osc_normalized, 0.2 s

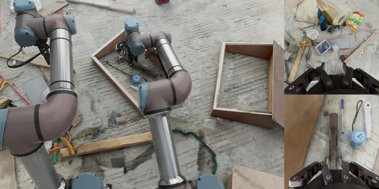R 801 90 22, 0 0 -100, -83 56 0, 47. L 562 480 336, 0 0 -100, 86 51 0, 69. Camera -289 24 1305, 56 1 -83, 1 -100 0

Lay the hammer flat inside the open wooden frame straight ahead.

[-0.001, 0.003, 0.061, 0.000, 0.000, 0.000, -0.07, 0.000, 0.000, 0.000, 0.000, 0.000, 0.000, -0.58]
